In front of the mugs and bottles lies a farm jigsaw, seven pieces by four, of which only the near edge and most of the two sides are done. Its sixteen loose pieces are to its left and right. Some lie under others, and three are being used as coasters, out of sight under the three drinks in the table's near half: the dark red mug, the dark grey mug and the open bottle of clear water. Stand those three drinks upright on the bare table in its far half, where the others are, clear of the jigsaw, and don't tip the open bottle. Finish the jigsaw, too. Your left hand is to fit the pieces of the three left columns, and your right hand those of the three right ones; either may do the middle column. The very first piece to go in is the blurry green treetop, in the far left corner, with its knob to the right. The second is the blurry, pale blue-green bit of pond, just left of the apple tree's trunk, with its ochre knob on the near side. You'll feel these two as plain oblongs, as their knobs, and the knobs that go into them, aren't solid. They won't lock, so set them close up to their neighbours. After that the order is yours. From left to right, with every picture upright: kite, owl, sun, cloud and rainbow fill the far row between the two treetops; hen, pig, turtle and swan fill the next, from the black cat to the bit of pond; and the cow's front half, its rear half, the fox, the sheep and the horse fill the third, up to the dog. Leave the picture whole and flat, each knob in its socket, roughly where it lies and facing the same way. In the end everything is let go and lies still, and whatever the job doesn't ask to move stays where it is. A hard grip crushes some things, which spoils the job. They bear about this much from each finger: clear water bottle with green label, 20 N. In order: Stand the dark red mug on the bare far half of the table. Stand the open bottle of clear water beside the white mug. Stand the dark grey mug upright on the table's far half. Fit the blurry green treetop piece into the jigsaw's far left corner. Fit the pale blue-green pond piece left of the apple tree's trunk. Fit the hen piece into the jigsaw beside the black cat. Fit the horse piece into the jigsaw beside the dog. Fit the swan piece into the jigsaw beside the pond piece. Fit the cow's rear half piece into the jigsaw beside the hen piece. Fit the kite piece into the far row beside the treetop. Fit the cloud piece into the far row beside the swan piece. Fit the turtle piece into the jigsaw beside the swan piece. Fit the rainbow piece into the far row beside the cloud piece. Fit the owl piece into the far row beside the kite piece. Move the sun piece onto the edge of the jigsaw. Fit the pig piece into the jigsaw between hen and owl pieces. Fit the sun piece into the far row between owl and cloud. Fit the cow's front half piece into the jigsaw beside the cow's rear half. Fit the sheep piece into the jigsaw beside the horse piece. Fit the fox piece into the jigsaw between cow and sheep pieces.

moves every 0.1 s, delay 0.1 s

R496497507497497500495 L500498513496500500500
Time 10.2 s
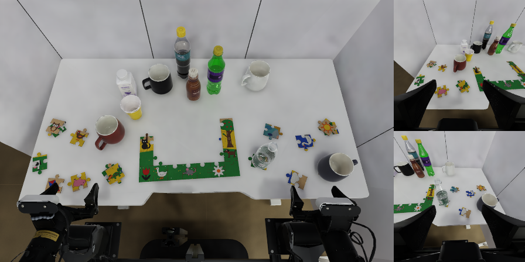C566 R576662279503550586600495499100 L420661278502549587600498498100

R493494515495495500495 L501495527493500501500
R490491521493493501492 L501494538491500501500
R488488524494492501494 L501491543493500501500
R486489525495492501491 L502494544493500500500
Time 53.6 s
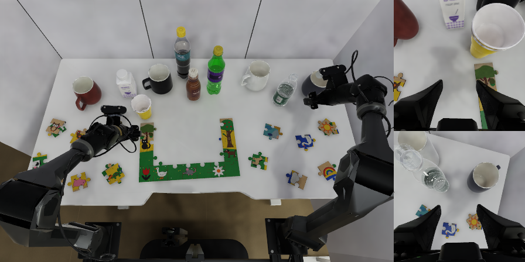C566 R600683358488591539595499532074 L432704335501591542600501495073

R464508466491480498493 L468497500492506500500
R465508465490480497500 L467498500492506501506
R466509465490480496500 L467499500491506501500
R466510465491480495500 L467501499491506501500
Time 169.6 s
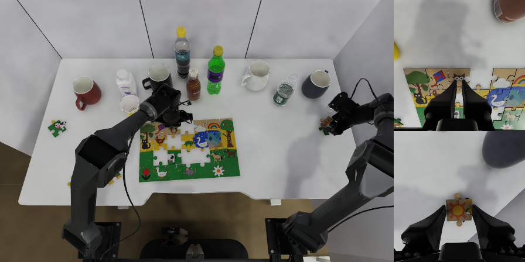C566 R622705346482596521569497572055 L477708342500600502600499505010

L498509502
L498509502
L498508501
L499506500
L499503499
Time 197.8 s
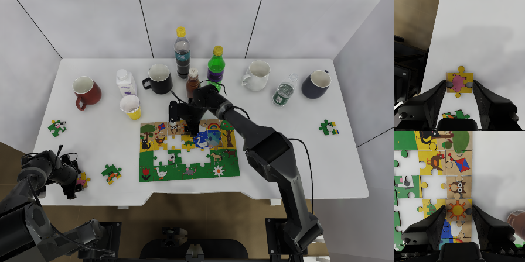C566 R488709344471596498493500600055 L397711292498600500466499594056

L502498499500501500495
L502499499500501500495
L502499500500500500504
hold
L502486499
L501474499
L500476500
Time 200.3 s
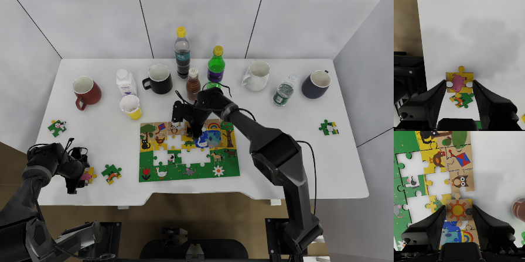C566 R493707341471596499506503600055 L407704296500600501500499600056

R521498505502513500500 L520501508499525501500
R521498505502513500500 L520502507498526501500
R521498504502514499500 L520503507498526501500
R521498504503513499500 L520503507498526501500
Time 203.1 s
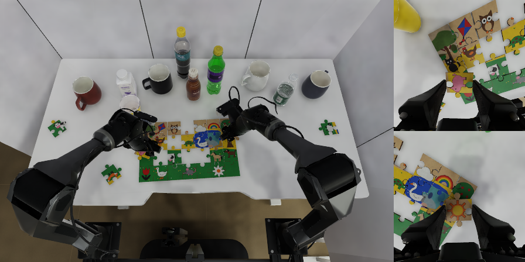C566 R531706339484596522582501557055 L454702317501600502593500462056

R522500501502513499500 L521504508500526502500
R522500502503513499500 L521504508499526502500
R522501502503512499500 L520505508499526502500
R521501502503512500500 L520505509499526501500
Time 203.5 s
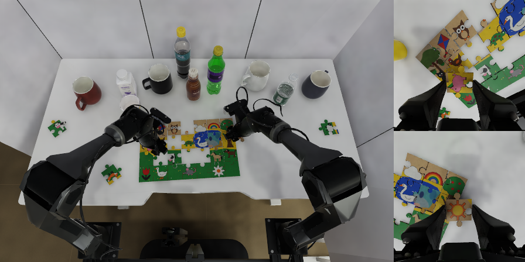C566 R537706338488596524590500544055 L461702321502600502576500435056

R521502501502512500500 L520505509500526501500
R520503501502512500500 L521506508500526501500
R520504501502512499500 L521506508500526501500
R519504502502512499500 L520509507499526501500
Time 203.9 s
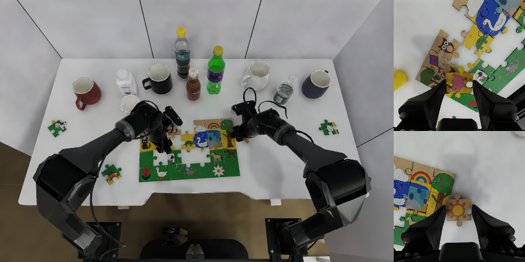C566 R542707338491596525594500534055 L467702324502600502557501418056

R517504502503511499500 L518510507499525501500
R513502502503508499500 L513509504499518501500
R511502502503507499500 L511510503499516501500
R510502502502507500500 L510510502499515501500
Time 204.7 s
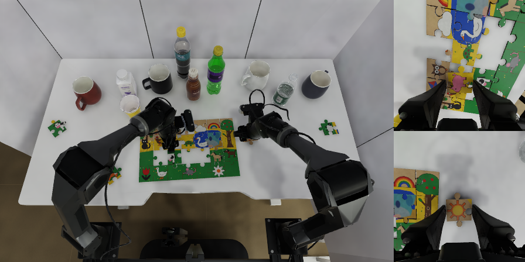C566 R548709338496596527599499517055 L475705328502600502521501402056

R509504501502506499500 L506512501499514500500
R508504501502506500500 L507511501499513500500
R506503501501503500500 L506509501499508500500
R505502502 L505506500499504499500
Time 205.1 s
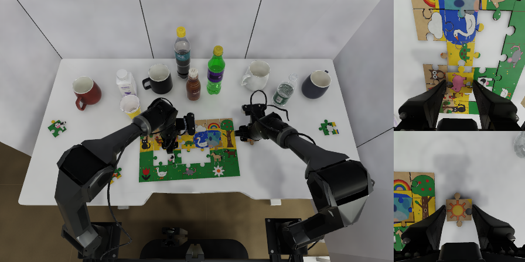C566 R549709338498596528599499511055 L475707329501600500508500400056

R504502502 L504505499
R504502502 L504505499
R504502502 L503505499
R503502501 L503505499
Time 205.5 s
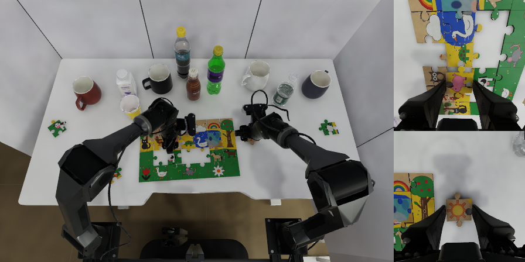C566 R550709338498596528600499509055 L476707329501600500506500400056

R502502500 L503504500
L502503500
L502502501
hold
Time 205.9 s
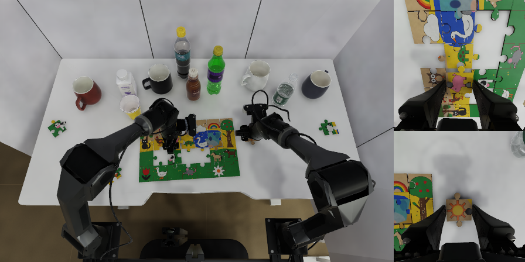C566 R550710338498596529600499510055 L476708329502600499506499400056

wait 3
R501503501500501500500 L501501501
R502505503 L502504502500501500500
R502506503500502500500 L502505502
R501503502 L501503501
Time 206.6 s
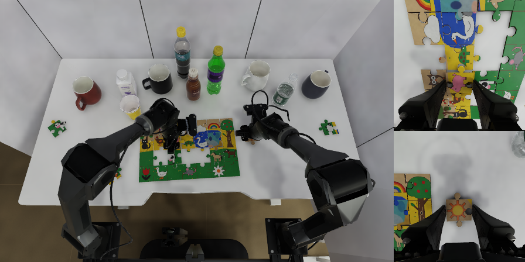C566 R551711338498596529600499509055 L477709329502600499505499400056

hold
hold
hold
R500500501500500500514 L500500500500500500514
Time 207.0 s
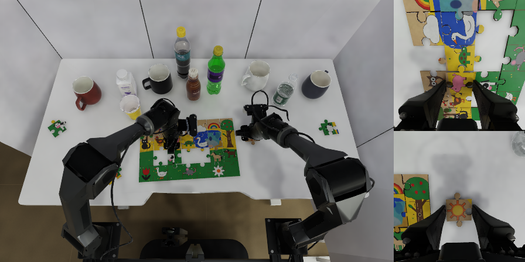C566 R551711339499596528600499508055 L477710329502600499505499400056

R500500501500500500511 L500500500500500500511
R500500501500500500506 L500500500500500500505
hold
hold
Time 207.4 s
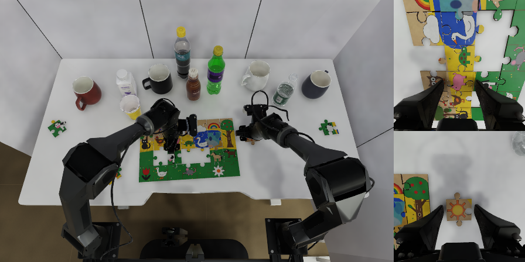C566 R551712339499596528600499508066 L477710329502600499505499400066

hold
R500498501 L500499500
R500497501 L500498500
R500486501 L500487500
R500475500 L500476499
R500477499 L499478499
R500485497 L498484497
R499493497 L497491497
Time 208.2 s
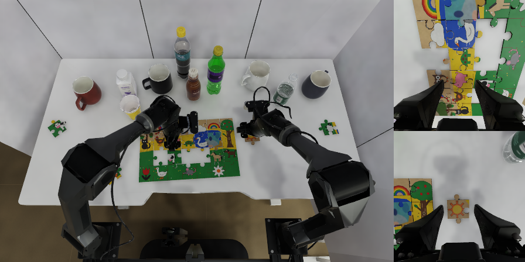C566 R551707340500596529600498508066 L478706330503600500505500400066

R499496496 L497495497
R499496497 L498495498
R499496497 L498494498
R499497498 L498495498
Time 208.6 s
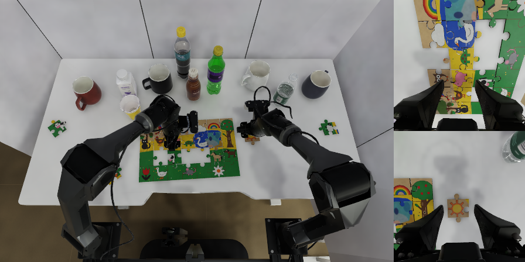C566 R551706339499596529600498508066 L478705330502600500505500400066

R499498499 L498497499
hold
hold
hold
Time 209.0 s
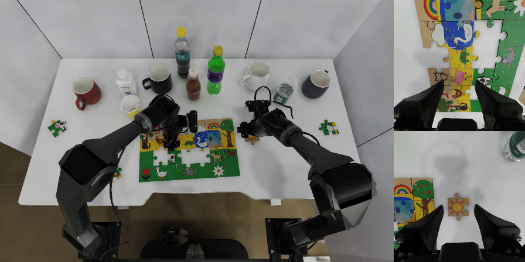C566 R551705339499596528600498508066 L478704330502600500505500400066

hold
R499500500500492500506 L500502500500500500492
R499501499499483500506 L501503501500500500492
R499501499499477500509 L501504501500500500488
R499501499499475500506 L502505501500500500491
R498501499499475500509 L502507501500500500488
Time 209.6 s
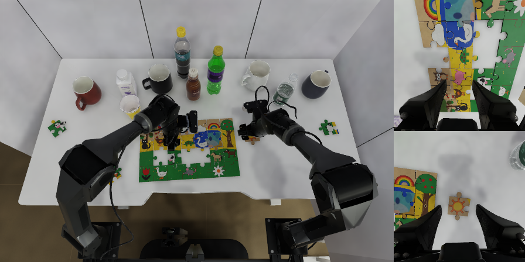C566 R550706339493596526596499529077 L478704330502600500505500400051

R498501500499475500507 L503507502500500500492
R499502499499475499510 L503509502500500501488
R500503499499474499507 L503510502500500501491
R500505498498474499510 L504510502500500500488
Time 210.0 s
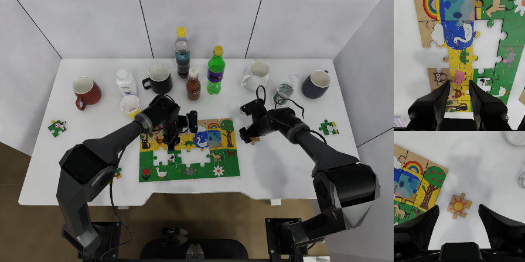C566 R550705339486596523583499555089 L478704329502600499504499400035

R499506497497475499507 L504509503501500500492
R499506497497475499500 L505509504501500500489
R499506497497475499500 L505510503500500500492
R500506497497475498500 L504510503500500500490
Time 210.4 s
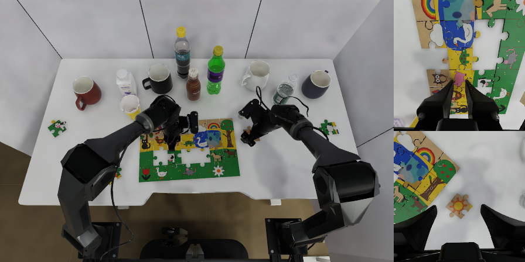C566 R549705338481597518567499574095 L478705330502600499504499400022

R500507497497475498500 L504510504501500500494
R500507496497475498500 L504509504501500500494
R500507496497474499500 L504509504
R500507496497474499500 L504510503
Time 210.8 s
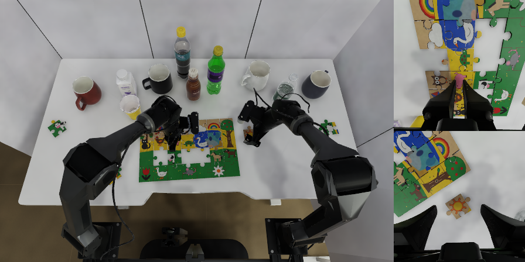C566 R549705338479597510539499592095 L478707330502600499504499400011

R500507496497475499500 L504509503
R500507496497475498500 L504509503
R500507496497475498500 L503509503
R501509496498475498500 L503510503
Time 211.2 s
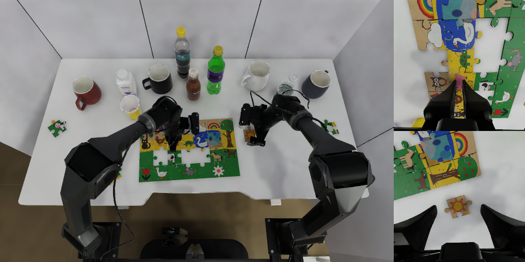C566 R548705338478598503512499599095 L479708330502600499504499400011

R501511496498475498500 L502511502
R502510496498482498500 L502510502
R502508496498490498500 L501509501
R502506497498496499500 L501508501
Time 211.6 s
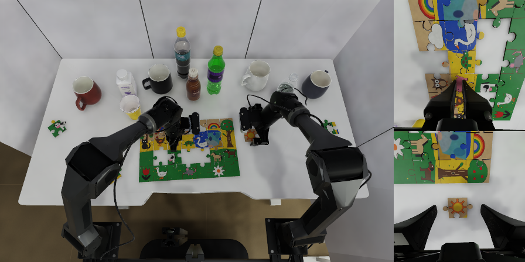C566 R548707337478598499492499600095 L479708331502600500504500400011

R502506497498499499500 L501508501
R502506497 L500508501
R502506497 L500506501
R502505497 L500504500
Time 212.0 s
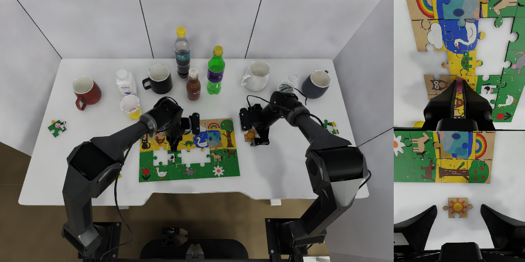C566 R548707337479598498490499600095 L480710331502600499504499400011

R501504498 L500502500
R501502498
hold
hold
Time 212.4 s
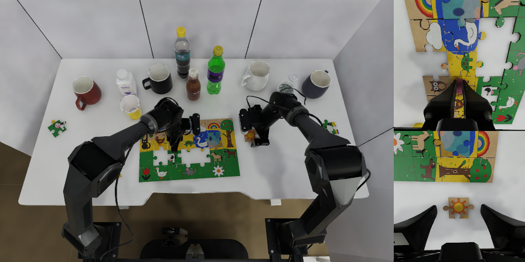C566 R548708337479598498490500599095 L480710331502600499504499400011

hold
R501506499500501499500 L499496500
R502510499 L500493500
R503512500501502499500 L500491500
R503512502502503499500 L500489501
R502508504503502499500 L500489501
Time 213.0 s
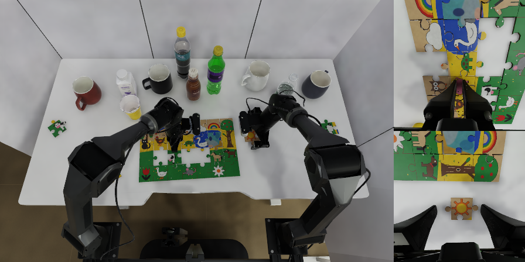C566 R549711335480598496490502599095 L480710331502600499504499400011

R501504504503502499500 L500487501501500499537
R500502504 L500485501501500499537
R500501504 L500483501501500499523
R500501504 L500483501
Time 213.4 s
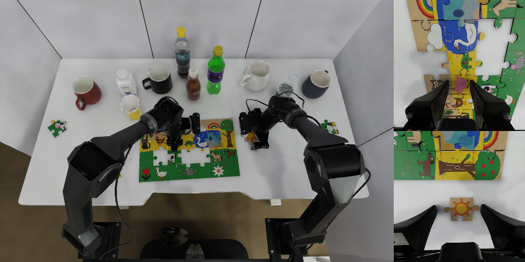C566 R549712335481598497492502600095 L480709331502600499504499400048

R501501504 L500485501
R501501503 L500488501
R500500502 L500490501
L501490501
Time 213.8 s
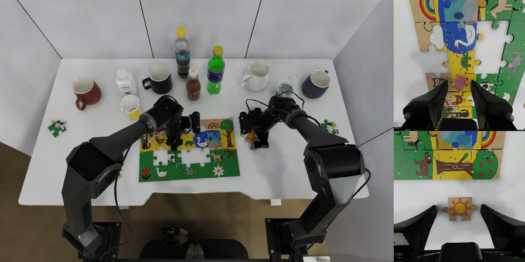C566 R549712336481598498492500600095 L480707331502600499505499400048

L501490501
L501490501
L500492501
L500495501
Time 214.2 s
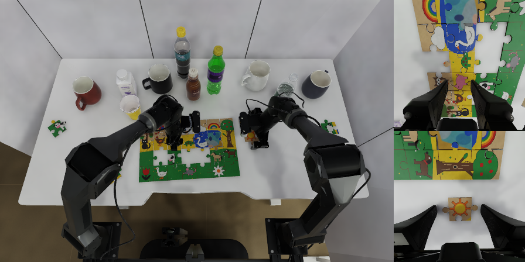C566 R549712336481598498492500600095 L480705331502600500505500400048

hold
hold
hold
hold
R500500500500500500476
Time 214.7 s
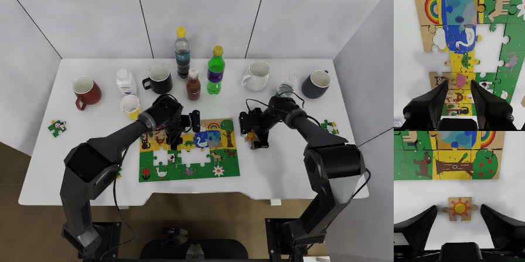C566 R549712336481598498493500600095 L480705331503600500505500400048

R500500500500500500476
R500500500500500500488
R500500499500499500495
R500500499500499500495
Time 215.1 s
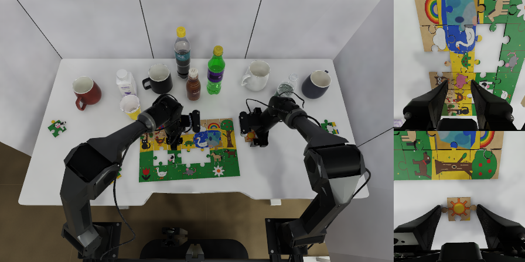C566 R549712336481598499493500600077 L480705331503600500505500400048

R500500499500500500495
R500500499499500500505
hold
R500488499
R500475499
R500476500
R500482501
R499490500
R499493500
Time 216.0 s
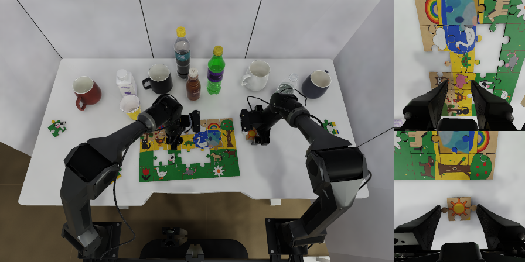C566 R550708337481598499492500600077 L480705331503600500505500400048

R499493500
R500493500
R500494501
R500496501
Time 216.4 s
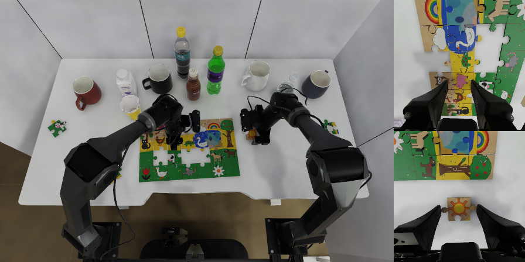C566 R550707336481598498493500600077 L480705331503600500505500400048

R500498500
hold
hold
hold
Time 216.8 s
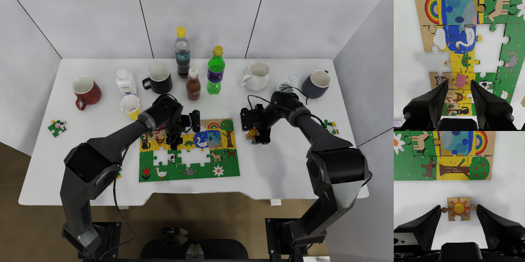C566 R549706337481598499492500600077 L480705331503600500505500400048

hold
R492500501500506500500 L485500498500492500500
R484499503500511501500 L471500496500484500500
R477499504500515501500 L460501493499478500507
R474498506501517500500 L456503494500475500507
R474498508502518500500 L457503494500474500508
